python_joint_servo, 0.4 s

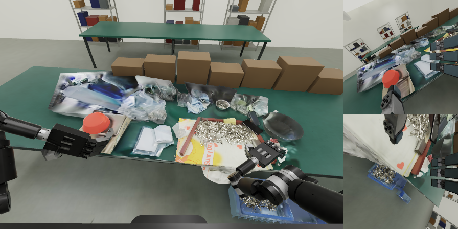R joints 132 -79 -111 18 90 -82 -32, 537 -563 103, 4 -16 -99, 14 98 -16, 114, tips -111 -41 144, -161 -173 131, -137 -196 130, -109 -214 123. L joints -82 -48 -144 112 -98 -121 -49, 478 411 383, 89 30 -34, 31 -95 -3, 114, tips -112 41 144, -161 174 130, -136 197 129, -109 215 122. Torso joints 171. Base. Camera 42 0 951, 72 -1 -70, 0 -100 1
right.servo_j([2.305, -1.374, -1.945, 0.322, 1.575, -1.424, -0.561])
right.gripper.move(0.114)
right.move_thumb(-0.111, -0.041, 0.144)
right.move_index(-0.161, -0.173, 0.131)
right.move_middle(-0.137, -0.196, 0.130)
right.move_ring(-0.109, -0.214, 0.123)
left.servo_j([-1.434, -0.846, -2.519, 1.948, -1.708, -2.113, -0.858])
left.gripper.move(0.114)
left.move_thumb(-0.112, 0.041, 0.144)
left.move_index(-0.161, 0.174, 0.130)
left.move_middle(-0.136, 0.197, 0.129)
left.move_ring(-0.109, 0.215, 0.122)
torso.move(0.171)
base.move(0.000, 0.000, 0.000)

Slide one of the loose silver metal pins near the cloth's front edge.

right.move_thumb(-0.112, -0.040, 0.144)
right.move_middle(-0.136, -0.195, 0.131)
left.move_index(-0.160, 0.174, 0.130)
left.move_middle(-0.135, 0.196, 0.130)
base.move(0.018, 0.009, 0.005)
